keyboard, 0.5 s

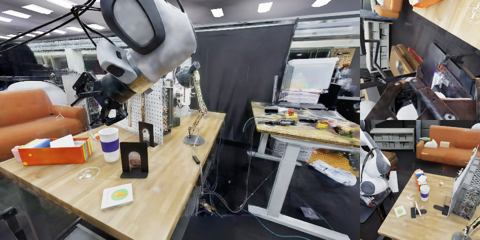R -257 113 386, -81 58 13, 58 81 3, 63. Camera 444, 1 31 95, 100 -3 0

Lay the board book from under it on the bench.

-
